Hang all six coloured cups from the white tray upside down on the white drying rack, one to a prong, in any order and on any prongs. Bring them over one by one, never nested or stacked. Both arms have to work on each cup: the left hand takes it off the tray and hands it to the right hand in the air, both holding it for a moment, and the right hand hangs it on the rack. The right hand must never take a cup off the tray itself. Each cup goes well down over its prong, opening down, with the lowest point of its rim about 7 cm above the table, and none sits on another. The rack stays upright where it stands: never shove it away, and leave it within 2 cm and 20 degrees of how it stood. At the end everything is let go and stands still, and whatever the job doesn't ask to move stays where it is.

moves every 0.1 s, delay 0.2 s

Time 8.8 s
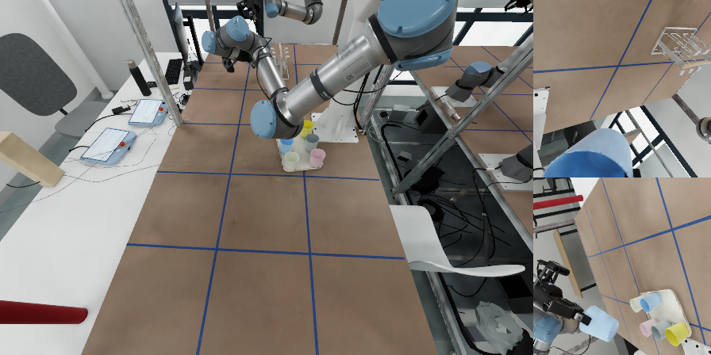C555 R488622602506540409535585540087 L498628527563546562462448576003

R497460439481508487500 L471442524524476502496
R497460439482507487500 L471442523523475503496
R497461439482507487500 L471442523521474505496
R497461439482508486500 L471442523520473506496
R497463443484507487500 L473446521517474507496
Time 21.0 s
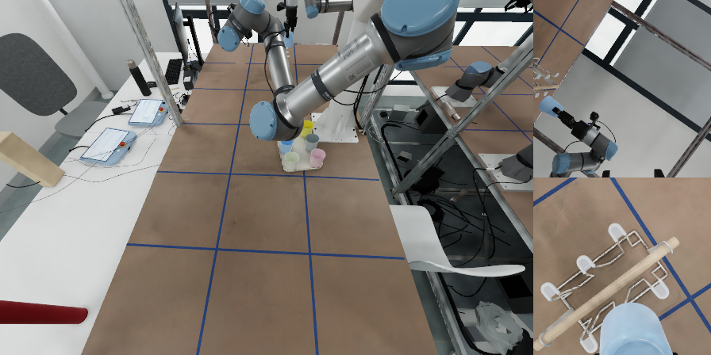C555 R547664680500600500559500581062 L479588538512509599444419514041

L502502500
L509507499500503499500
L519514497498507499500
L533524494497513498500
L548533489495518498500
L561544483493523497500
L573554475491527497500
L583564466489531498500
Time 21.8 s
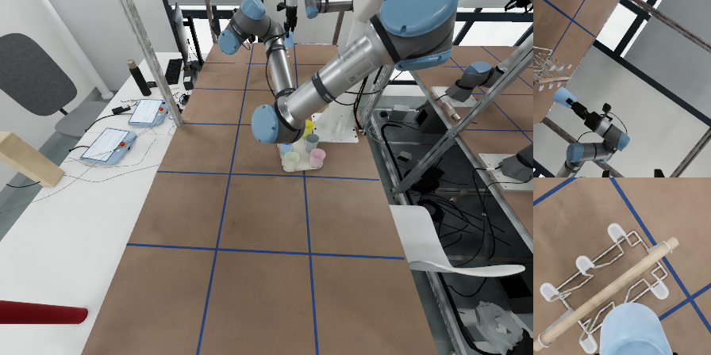C555 R547664680500600500559500581062 L486594537521511597444420521041

L590572456487534500500
L594580444484537502500
L573563454487529502500
L573569445486529504500
L572575436484530507500
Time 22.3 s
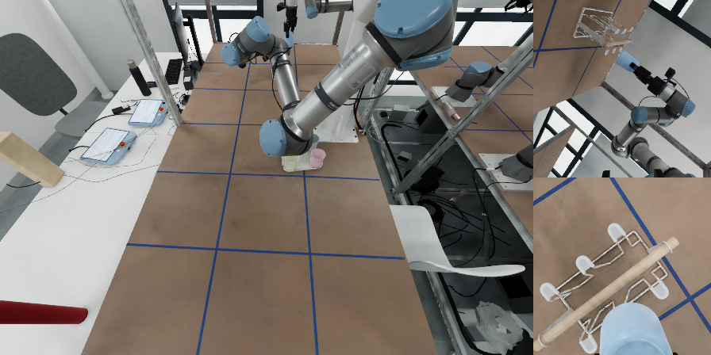C555 R547664680500600500559500581062 L510613526550521584454425547041

L574587423482533510500
L557570436485526509500
L554576428484527512500
L548581422483527515500
L544590412481529520500
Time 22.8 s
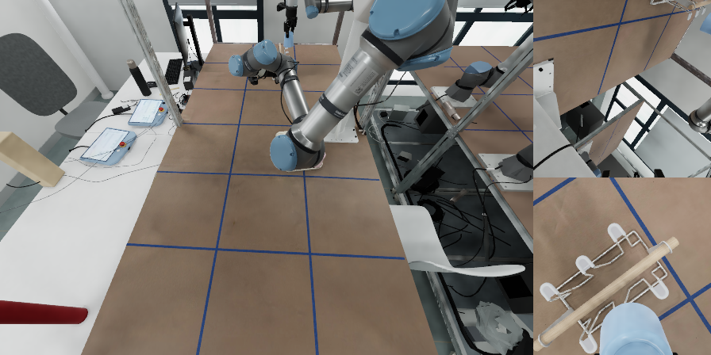C555 R547664680500600500559500581062 L531636507571538559477432570041

L532571430485523517500
L524574427485522521500
L515575428486520524500
L508579425486519529500
L499580425486518532500
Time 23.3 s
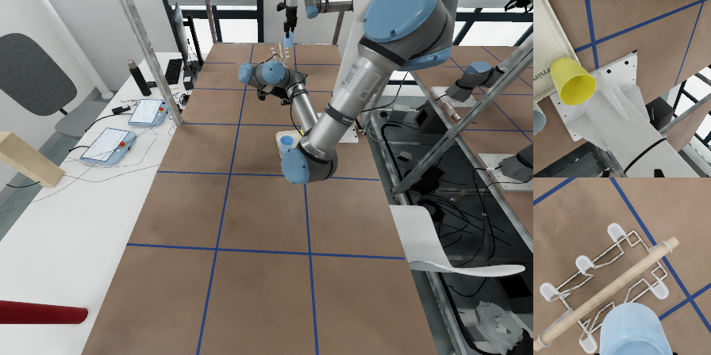C555 R547664680500600500559500581062 L543659484575558531509444583041

L490576431488516535500
L482568439490513536500
L476558449493510537500
L471547458496507536500
L469536468499504534500
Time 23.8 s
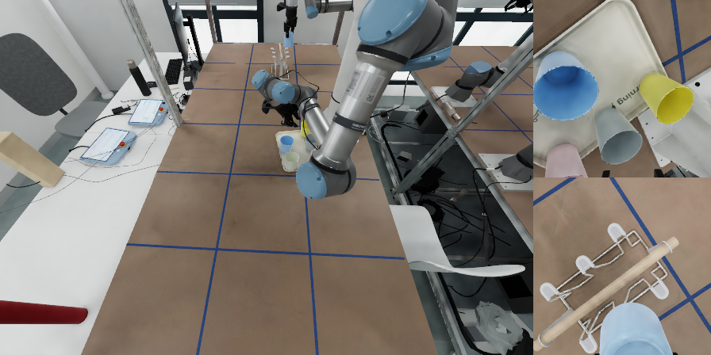C555 R547664680500600500559500581062 L543683462555583509540465585041

L468526476501502532500
L469518482502501529500
L472511487503500525500
L476506492503499521500
L481502495503499517500
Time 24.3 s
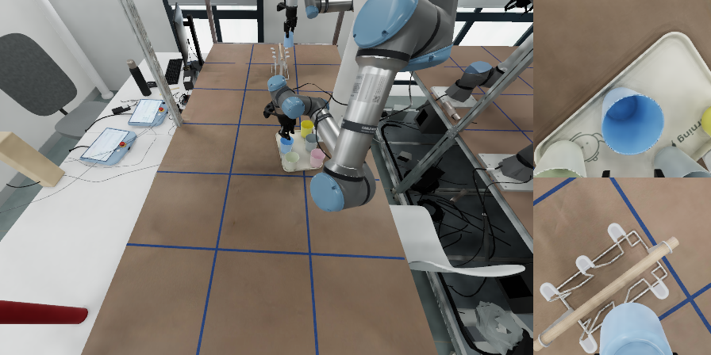C555 R547664680500600500559500581062 L534694452524597505553483583041

L486500497503499512500
L491499499502499508500
L495499500501499505500
L498499500
hold
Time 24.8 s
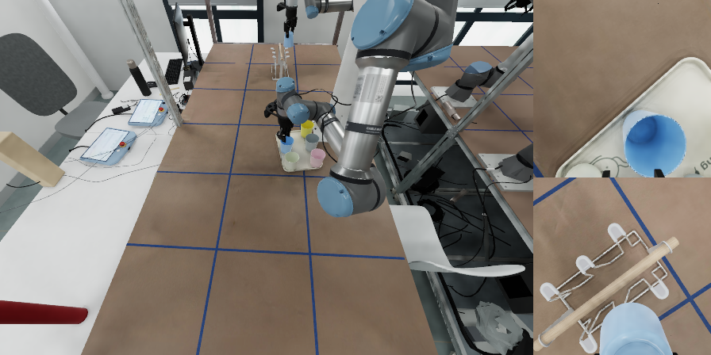C555 R547664680500600500559500581062 L528696450507599508554489583041

hold
hold
hold
hold
hold
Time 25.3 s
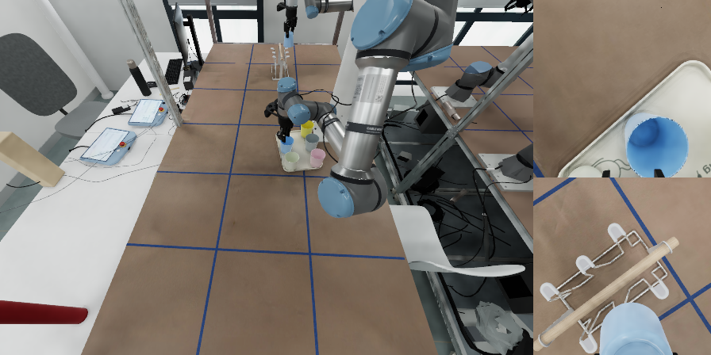C555 R547664680500600500559500581062 L528695450505600508554490583041

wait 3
R501506499 L499504501
R501512498 L499508502
R502517497 L498512503
R503520498 L498514503
R502522499 L498516503
R502523499 L498516503
R501524500 L499517502
R501523501 L499517502
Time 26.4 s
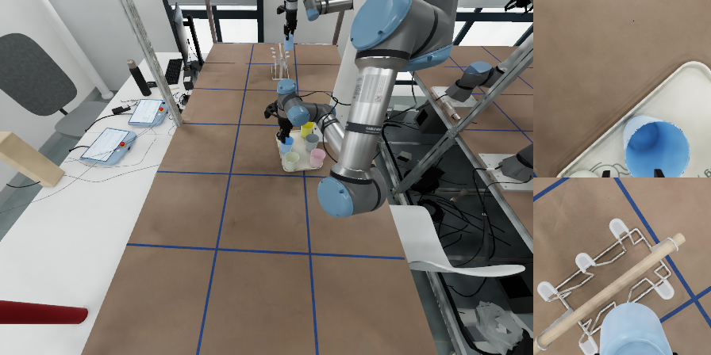C555 R547668679500600500559501581062 L528698451505599509554490583041

R500524501 L499517501
R500524501 L499517501
R500525501 L499518500
R500524501 L499517500
R500524501 L500517500
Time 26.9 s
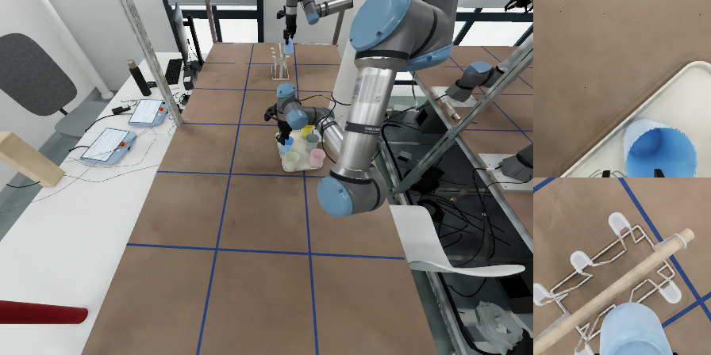C555 R547675679500600500559501581062 L527702451505599509554490583041

R500524501 L500517500
R500524501 L500518499
R500523501 L500517499
R500524501 L500515499
R500524501 L500513499
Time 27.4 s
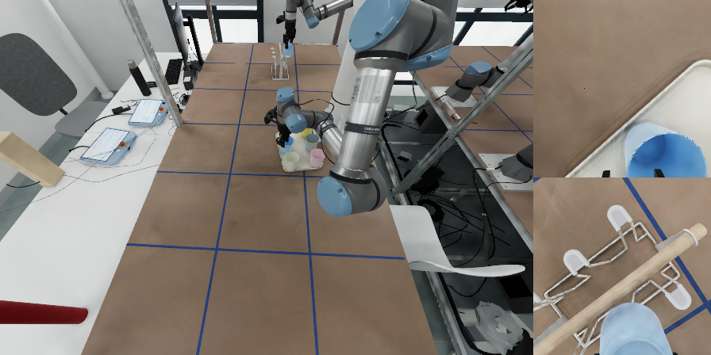C555 R547682679500600500559501581062 L527707452505599509554490583041

R499525501 L500511499
R499523501 L499510499
R499522501 L499509499
R499520501 L499509499
R499517501 L500507499500500499460
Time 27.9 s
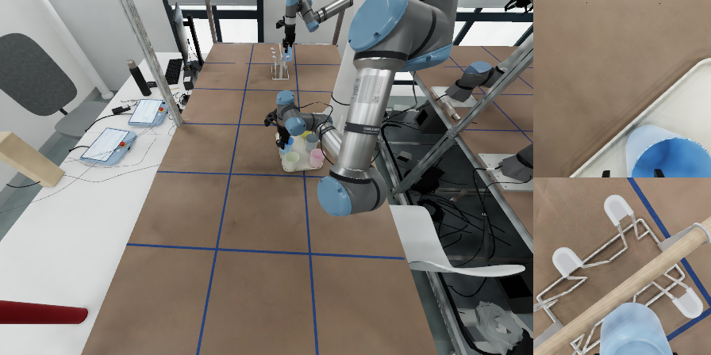C555 R546690679500600500559500581062 L527711452505599509554490583041

R499513501 L500506499500500499460
R500510500500500500514 L500504500500500499460
R500507500500500500509 L500503500
R500504500500500500509 L499502500500500500466
R500503501500500500509 L499501500500500500482
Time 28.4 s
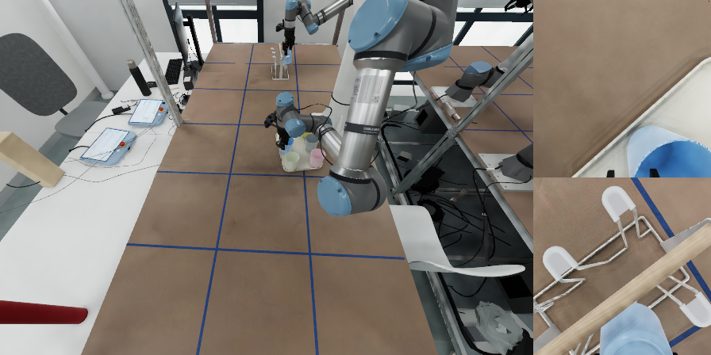C555 R546694679500600500559500581062 L527713452506599509554490583025

hold
hold
R500497501 L499496499
R500493500 L499490499
R500487500 L499481499
R500482500 L499472500
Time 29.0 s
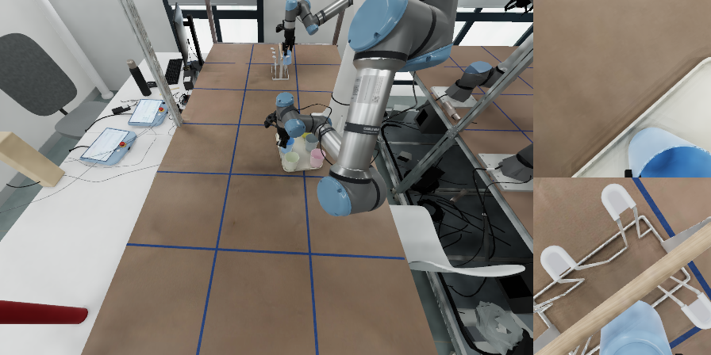C555 R546695679500600500559500581071 L527713452506599509554489583003

R500476499 L497464505499499498496
R500471499 L495458510498498496496
R497466492499504502500 L492453519498498490496
R493462485497507503500 L489450526498497484496
R488459474494507501517 L487449532499497480496
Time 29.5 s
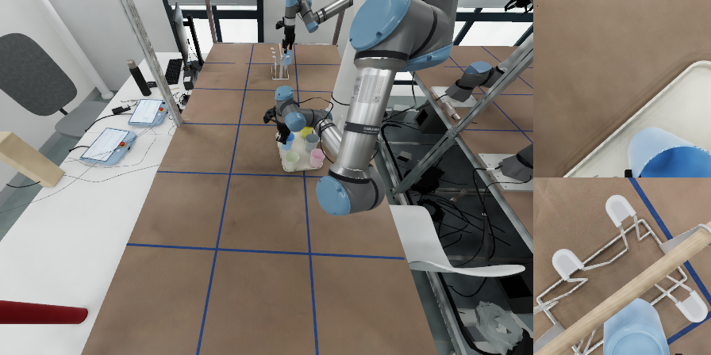C555 R546689679500600500559501581071 L527705453507599508554489584003

R484458464490507498517 L485449537500496477496
R479457454486504495517 L484451540502495475497
R475456446483502493516 L483451542504495474497
R472456441481500492500 L482451543507493474496
R471455438479499491500 L482451544509493474496
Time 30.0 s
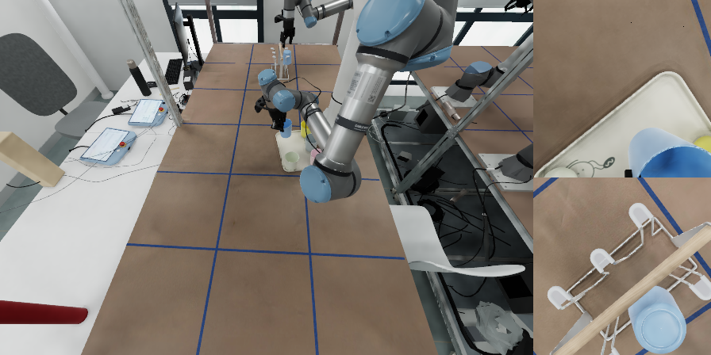C555 R542678670500600492564506577086 L523690462527596507548480585003

R470455436477498491500 L481451545511491475496
R469454436476497492500 L481451545513491475496
R469454435475497493500 L480451546515489476497
R469454436475497493500 L480451546516489476497
R469454435474497494500 L479451546517487477496
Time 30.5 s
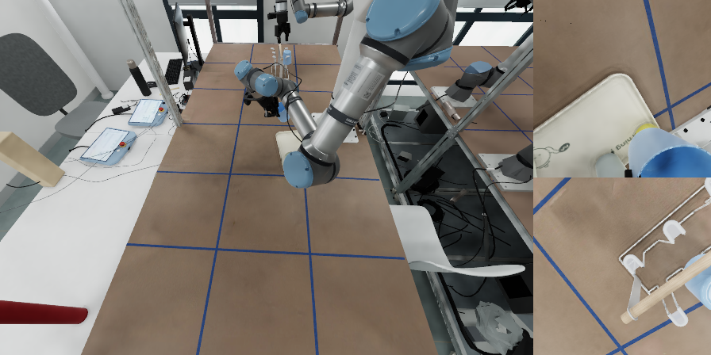C555 R534666654508596473564516576087 L519677474549585517535463586003

R468454435473497494500 L479451546518487478496
R468455435473498495500 L479451546520485479496
R468455436472498496500 L479451545521484480497
R468455436472498497500 L478451545522483481496
R468454436472499498500 L478451545522482481497
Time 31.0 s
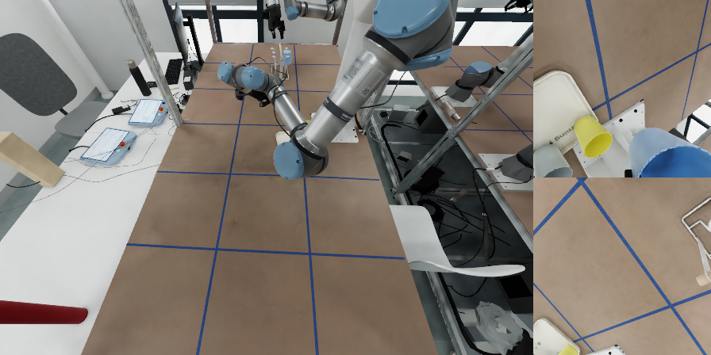C555 R524651632517583447563533571087 L514662489566564540511440579003

R470457441474499498500 L477452545522481483497
R476465452479500499500 L482463535516485487496
R475466451478501499500 L481464534516484488496
R474465449478502500500 L481463535516483489497
R472461443476503500500 L480459538518480488496
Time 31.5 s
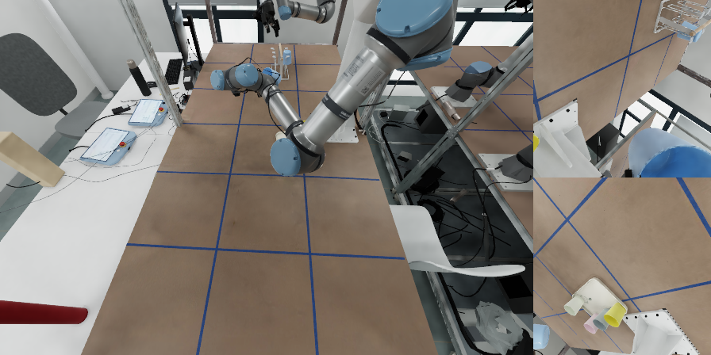C555 R515639616520566428562548561087 L509649501567542561487426566003

R470458440474504500500 L479456541519478488496
R468457438474504501500 L479454544519476489497
R468456437474506501500 L479453545519475490497
R467456437474507501500 L478452545518474490496
R467456437475508502500 L478452545516473491497
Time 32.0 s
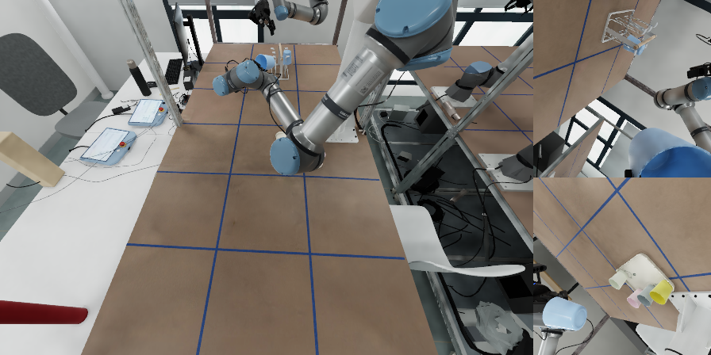C555 R506627597518544412564563544087 L503635514556519581464418544003

R467456437476509502500 L478453544515472492496
R466456437477510502500 L478453544513471493497
R466456437478512502500 L478453543511470494497
R468458441480512502500 L479456540509471496497
R471461445483513502500 L480459537507472497497
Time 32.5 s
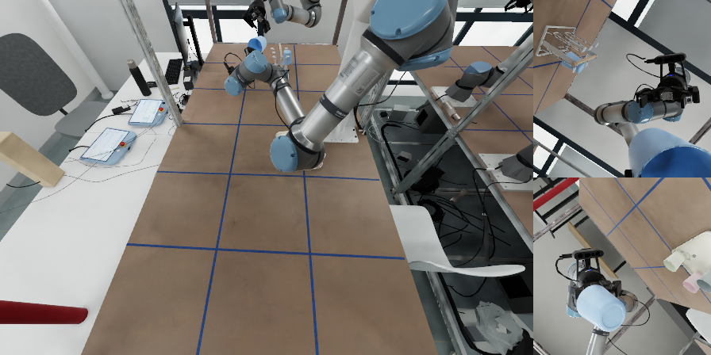C555 R497613578509520402565573521087 L496621527531500595447417517003

R476466453486511502500 L483466532505477498497
R479472460489510502500 L486471527503481499497
R484479469493507502500 L490478521502487499497
R488484477496504501500 L493483516501492500497
R493489485498502501500 L496488510501495500496
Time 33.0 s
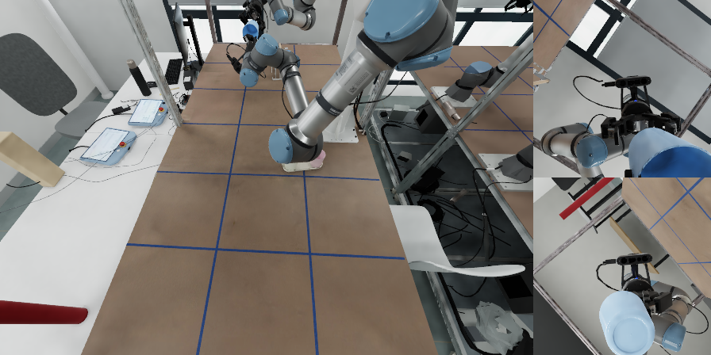C555 R488602563497503400565576501087 L491610538505492600442418497003

R496493491 L498493506
R498497495 L499496504
R499499497 L500497502
L500498501
hold
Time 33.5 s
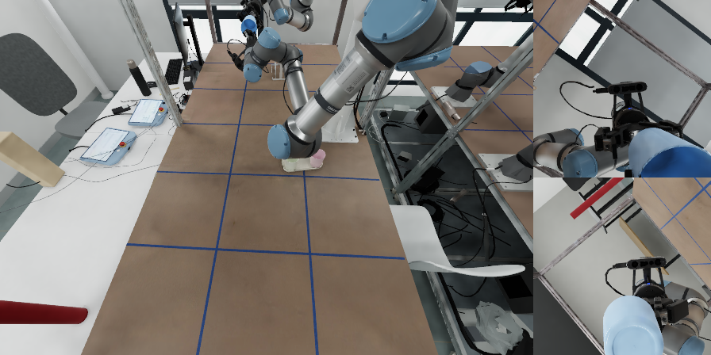C555 R486599558495500400564577497087 L489606541500491600442419493003

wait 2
R499501494
R498501489
R498501485
R498501483
R498500483
R498500483
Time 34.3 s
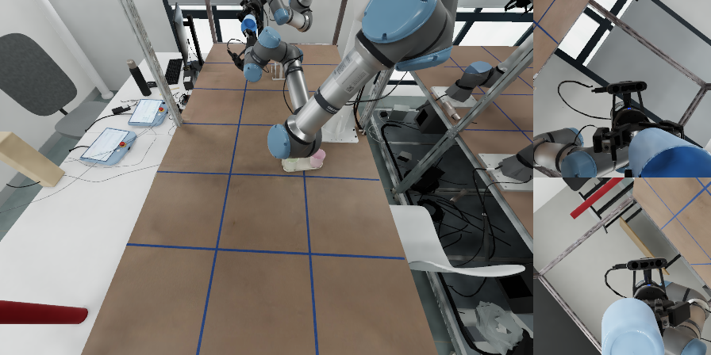C555 R485599556495500400564577497087 L489606541499491600443419492003

R499500484
R499500487
R499500489
R499500491
R499500494500500500460
